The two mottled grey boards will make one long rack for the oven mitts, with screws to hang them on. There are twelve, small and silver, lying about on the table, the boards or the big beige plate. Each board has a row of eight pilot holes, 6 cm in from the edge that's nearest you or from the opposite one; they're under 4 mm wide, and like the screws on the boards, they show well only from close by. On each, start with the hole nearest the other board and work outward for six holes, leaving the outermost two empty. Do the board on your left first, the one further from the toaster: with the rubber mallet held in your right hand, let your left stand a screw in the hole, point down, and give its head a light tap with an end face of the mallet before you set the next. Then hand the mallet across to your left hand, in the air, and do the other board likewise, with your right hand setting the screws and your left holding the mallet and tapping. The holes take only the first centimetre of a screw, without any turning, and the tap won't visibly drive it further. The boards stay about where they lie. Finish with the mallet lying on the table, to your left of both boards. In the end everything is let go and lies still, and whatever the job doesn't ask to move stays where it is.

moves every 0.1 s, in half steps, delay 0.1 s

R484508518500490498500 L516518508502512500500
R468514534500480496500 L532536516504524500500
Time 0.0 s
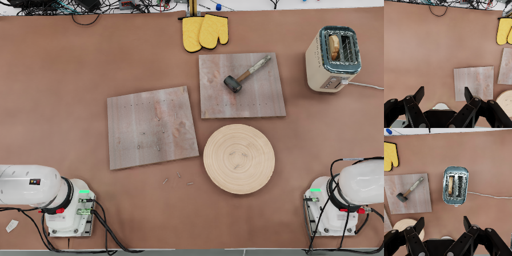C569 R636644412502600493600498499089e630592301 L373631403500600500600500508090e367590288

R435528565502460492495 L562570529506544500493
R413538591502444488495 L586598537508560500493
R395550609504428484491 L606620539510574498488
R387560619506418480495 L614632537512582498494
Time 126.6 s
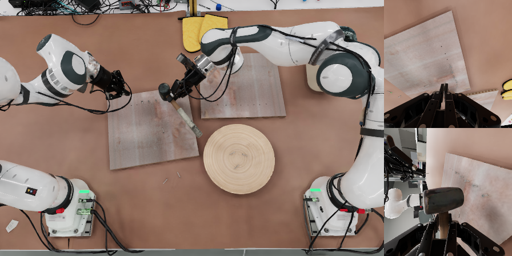C569 R468727368428545446536589526025e597635343 L425723376549587499517492598006e371590288

L502594504474514476494
L502596494476514480494
L502602480478512486494
L504606470480510490494
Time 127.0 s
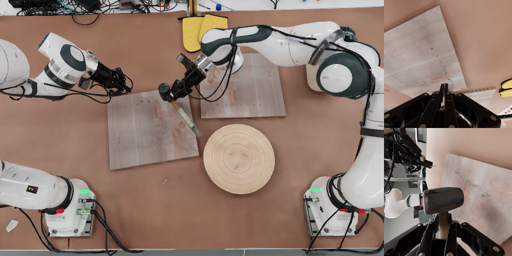C569 R468727368428545446536589526025e597635343 L425730383557582495519493598006e373593301

L504604462482510492494
L504600458482510494494
L502588458484508496494
L500580460486508496494
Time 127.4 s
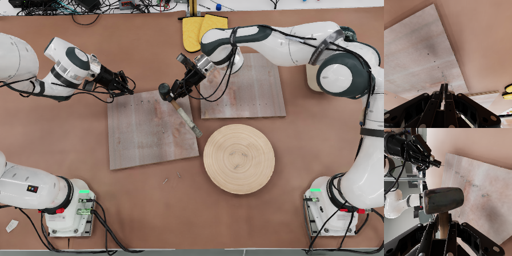C569 R468727368428545446536589526025e597635343 L425737383558581493520495598006e374596308

L500568458486506496494
L500560456486506496494
L498556456486506498494
L498554456486508498494
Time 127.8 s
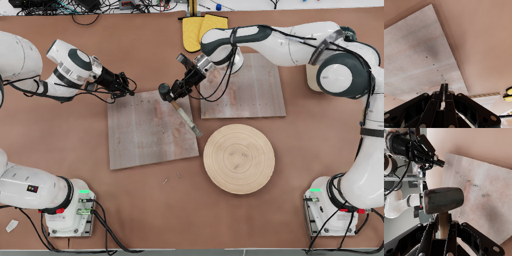C569 R468727368428545446536590526025e597635343 L425739383559581493520494598006e375597311

L500554456486508498494
L500554454486508498494
L500550456486506498494
L500540466488504498494
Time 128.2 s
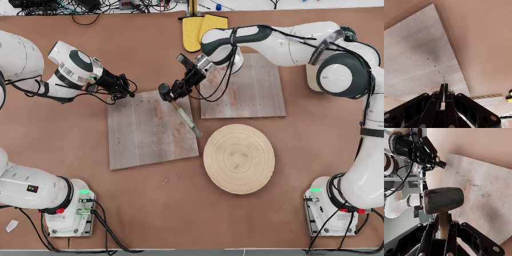C569 R468727368428545446536590526025e597635343 L425743380559580489522497598006e375598313

L498522478492502498494
L500504492
L500492504
L500488508
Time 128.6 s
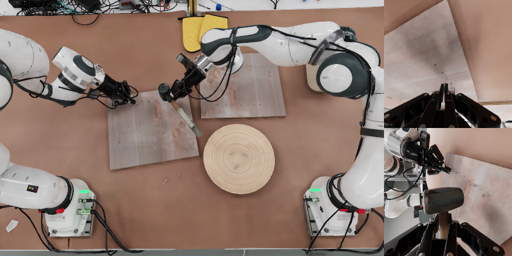C569 R468727368428545446536590526025e597635343 L425747377559579485523501597006e375600316

L498490504
L498492500
L498494498
L500494496
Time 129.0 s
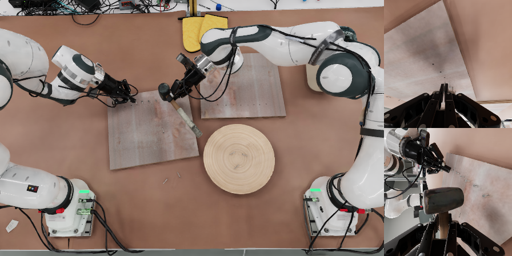C569 R468727368428545446536590526025e597635343 L425746378559579486523500597006e375600316

L500494496
L500494496
L500494496
L500494496
L498496494
L498498494
L498500492
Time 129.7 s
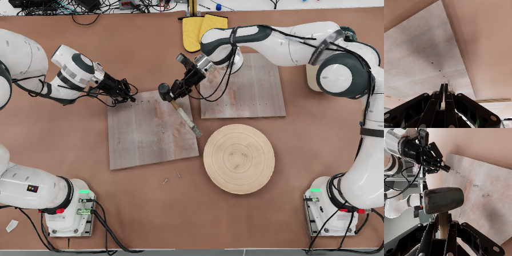C569 R468727368428545446536590526025e597635343 L425745379560579486523500597006e375600315

L498502492
L498502494
hold
hold
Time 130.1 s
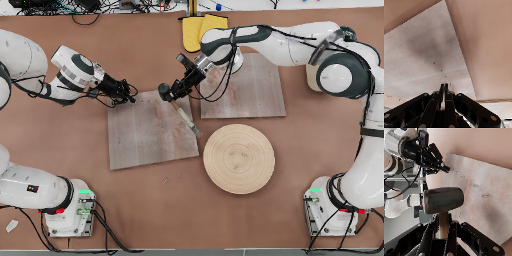C569 R468727368428544446536590526025e597635343 L425745377560579486523500597006e375600315

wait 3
L500504502
L498506500
L498508500
L498508500
L498510502
L498510502
L498510504
L498510504
L498512504
L498512504
L498512504
L498512504
L500512502
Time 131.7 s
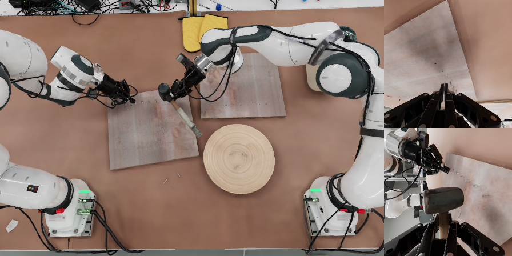C569 R468727368428544446536590526025e597635343 L425746377559579486522501598006e375600315

L500510502
L502510502
L502508502
L502506504
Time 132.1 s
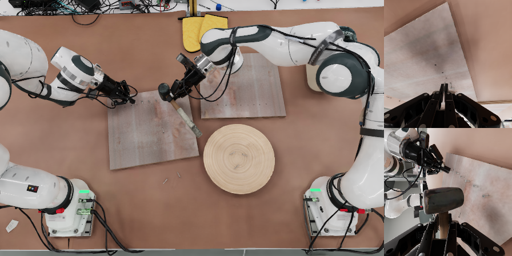C569 R468727368428544446536590526025e597635343 L424747377559579486522500597006e375600315

L504502504
L504498506
L504498506
L504498506
L504498506
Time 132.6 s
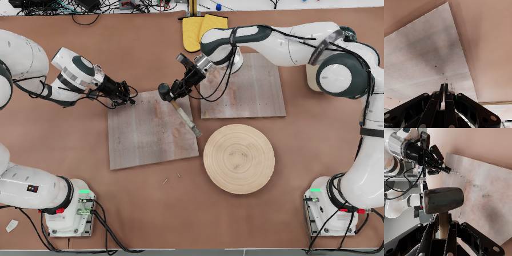C569 R468727368428544446536590526025e597635343 L425747377559579486523500597006e375600316

L502500504
hold
hold
hold
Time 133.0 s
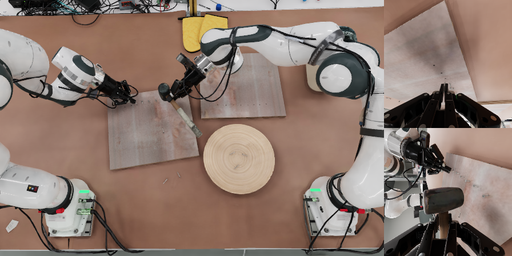C569 R468727368428544446536590526025e597635343 L425747378559579486523500597006e375600316

L500502500
L500506500
L500504500
L498504500
hold
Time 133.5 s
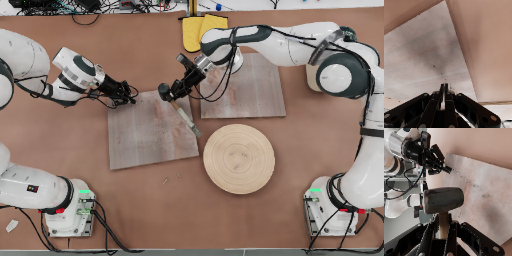C569 R468727368428544446536590526025e597635343 L425748377559579486522501597006e375601317

L498502502
hold
hold
L500502500
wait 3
L500502500
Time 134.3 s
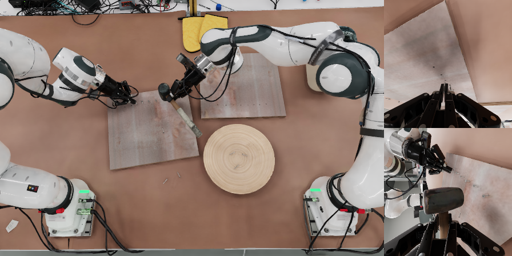C569 R468727368428544446536590526025e597635343 L425748378559579486522500597006e375601317

hold
L500502500
hold
L500502500
hold
hold
L500502500
hold
hold
L500502500
hold
hold
L500502500
hold
L500504500
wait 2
L500504500
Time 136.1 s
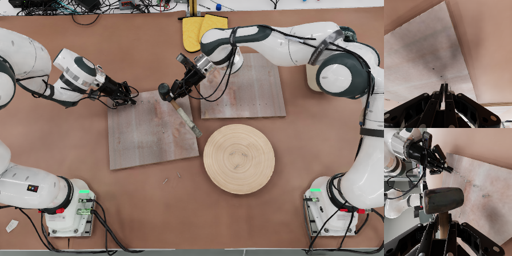C569 R468727368428544446536590526025e597635343 L425749378559579486522500597006e376602318

L500506500
L500508500
L500510500
L500512500
L500510500
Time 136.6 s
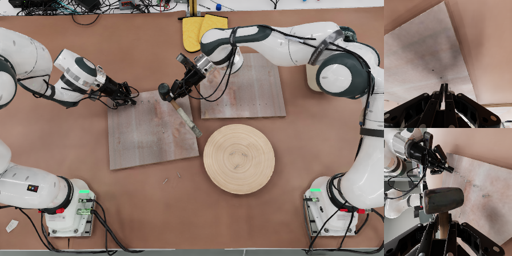C569 R468727368428544446536590526025e597635343 L425751378559579486522500597006e376602319

L500508500
L500504500
hold
hold
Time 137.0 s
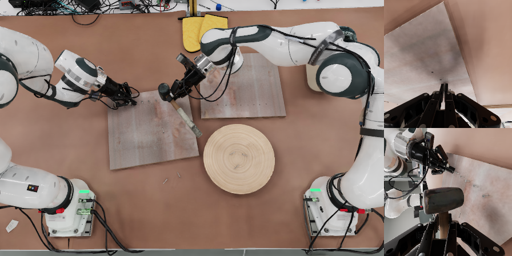C569 R468727368428544446536590526025e597635343 L425752378559579486522500597006e376603319

L500498498
L500494500
L500492500500500500514
L498490500500500500512
L498474498500500500512
L498458498
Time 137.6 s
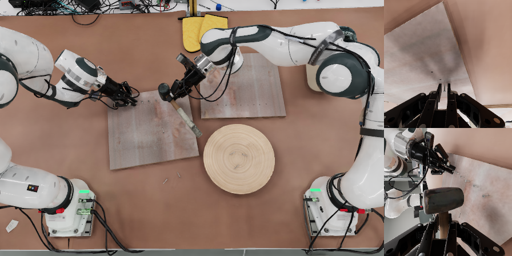C569 R468727368428544446536590526025e597635343 L425751378559579486522500597018e376602319

L498440496
L498424492
R478502500500502500490 L486422488502506504500
R454502498500504500490 L470428480506510508500
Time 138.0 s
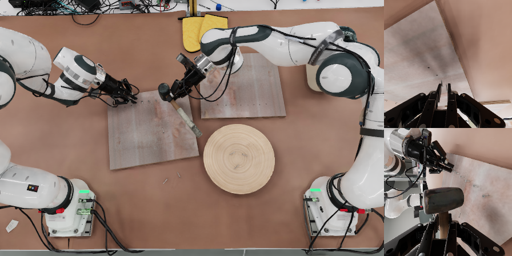C569 R468727368428544446536590526025e596635342 L426746381560579488523497597018e375601317

R412504497498510500490 L436434471518520516515
R376506495498514500490 L408438463528530520515
R348510495498516502490 L380442463542540522526
R332512494496518504490 L366442461552546522513
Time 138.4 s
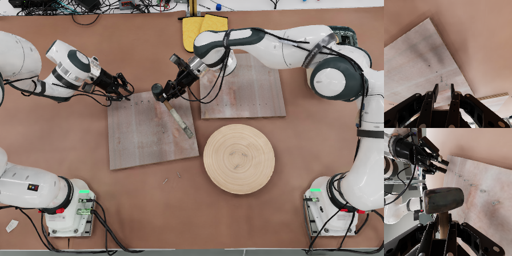C569 R456727366427546449539589524025e590639341 L417740382554584492535487593034e373597309

R340516501496518504490 L376448459550544516518
R352522507496518504490 L392454457544540512507
R390528515498514504490 L428464459528528510507
R420532519500512502490 L458474466516516506500
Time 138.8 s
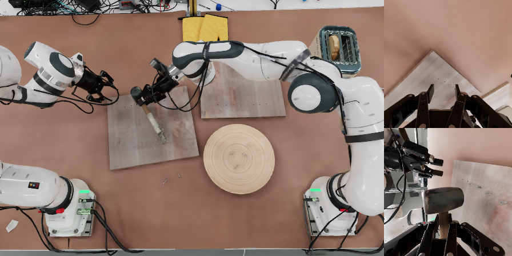C569 R434728363423544454540590519025e579649337 L402736380548588503552469579052e370592299

R454526522500508502490 L480480472506508506500
R476518522 L490484476502506504500
R490510518 L492486478502504504500
R494506514 L492486478502504504500
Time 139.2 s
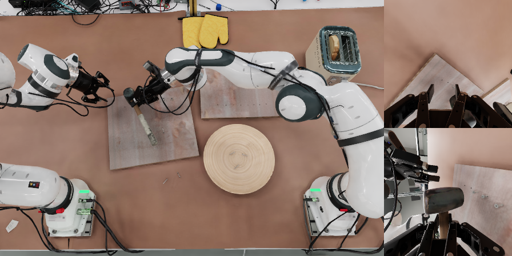C569 R429730365421543456539590517025e574656335 L400735379548588504554467577052e369591296

R496504508 L492486478
R496504504 L494486482
R496506500 L496490488
R496506498 L500494494
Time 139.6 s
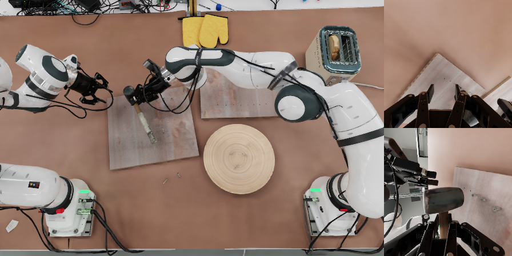C569 R429730366421543457539590517025e574657335 L399733377547588504556467576052e369591293

R498506498
L502504504
L502506506
L500506506
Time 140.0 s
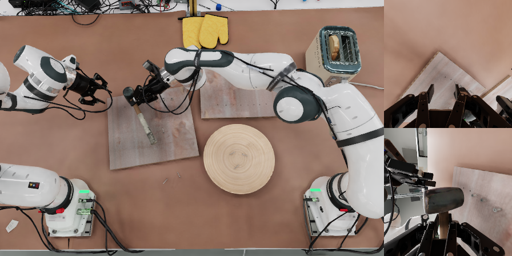C569 R428731366421543457539590518025e574658335 L399732376547588504556467576052e368590291

L500506506
L500506506
L500506506
L500506506
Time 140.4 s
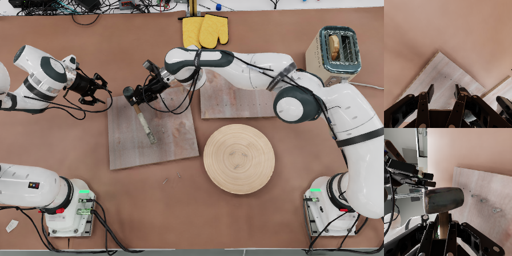C569 R428731366421543457539590518025e574659335 L399733376546588504556467576052e368590291

L500506506
R502540498 L500506506
R502582498 L500504506
R502580498 L502504506
R498562500 L502502506
R494496502502498506490 L502500504
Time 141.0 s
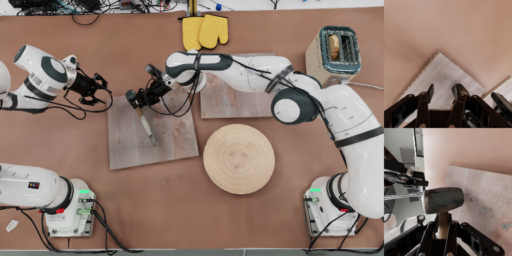C569 R429740365421543456541590516025e573662335 L399733377546589504556468576052e368590292

R494444506504500504490
R514434516504502504490 L522486502506504498500
R532430522502504502490 L542474504512508496500
R566428539500510502490 L580454509524516492500
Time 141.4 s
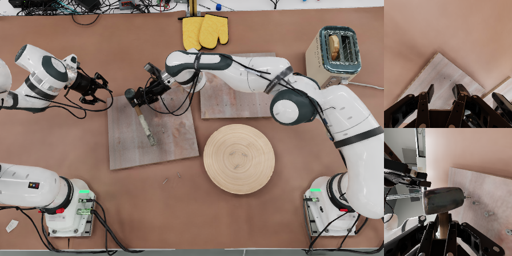C569 R428734368420543457539590518025e575660336 L401733377546589504557467576052e369590292

R596428549498514500490 L612434513534520488500
R621422557498516500490 L638414513542524482500
R635416557500516500490 L646400511546526480500
R642414553502516500490 L646394509546530476500
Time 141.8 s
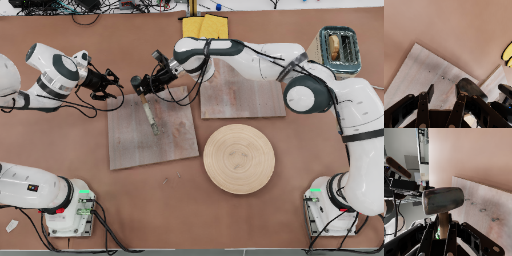C569 R440724380417542463540591513025e583649340 L419726381552585511562453563052e371590290

R644414549502518500490 L644392509546530474500
R638420543502518498490 L642394511546532472500
R632426539502516498490 L640396515544532470500
R612440529502514498490 L636400515542532470500
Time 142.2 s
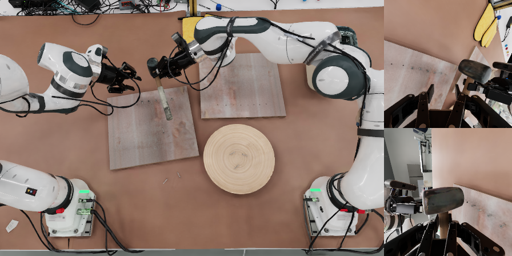C569 R458711392414542471541591509025e596635342 L441712383564574518564435541052e373589286

R592450521502512500490 L634404513540532468500
R560468501502508500490 L616418511532528470500
R536482486 L598434511526524474500
R518492478 L562460511518516482500
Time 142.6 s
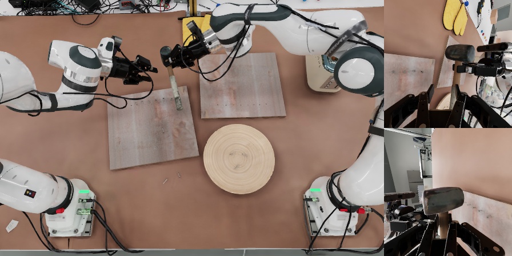C569 R468705397413543475543590507025e603627340 L459700384576563519559422520052e374590286

R510494478 L538478510512508488500
R508494484 L520490506506504490500
R510492490 L514492502504502492500
R510492494 L512490502504502492500
